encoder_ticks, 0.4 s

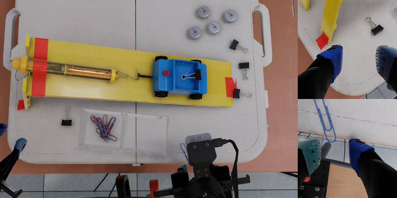R joints -9 28 -41 88 28 -27 -27, 166 -108 7, 35 6 -93, 16 -99 0, 27. L joints 19 -46 10 89 -27 -24 -1, 222 217 94, 61 -41 -68, -56 -83 0, 37. Camera 204 -35 638, 16 3 -99, 1 -100 -2
1948,2367,1583,3053,2371,1735,1740,27,2268,1529,2165,3064,1739,1777,2041,37

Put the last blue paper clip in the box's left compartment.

1949,2365,1588,3052,2374,1742,1741,6,2268,1529,2165,3064,1739,1777,2041,37
